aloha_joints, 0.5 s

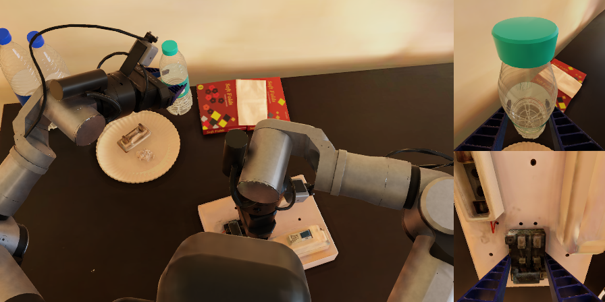R joints -105 -48 75 -106 -104 82 56, 312 -27 55, 0 1 -100, -89 -45 -1, 48. L joints -51 59 -17 -96 70 53 90, 592 168 159, 73 -50 -45, -57 -82 0, 52. Camera -41 -34 994, 49 7 -87, 14 -99 0
[-0.883, 1.034, -0.299, -1.681, 1.224, 0.925, 1.563, 0.51, -1.840, -0.839, 1.312, -1.848, -1.814, 1.432, 0.975, 0.47]

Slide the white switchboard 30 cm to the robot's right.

[-0.799, 1.063, -0.275, -1.873, 1.309, 0.936, 1.597, 0.12, -1.790, -1.020, 1.312, -1.957, -1.818, 1.434, 0.930, 0.04]
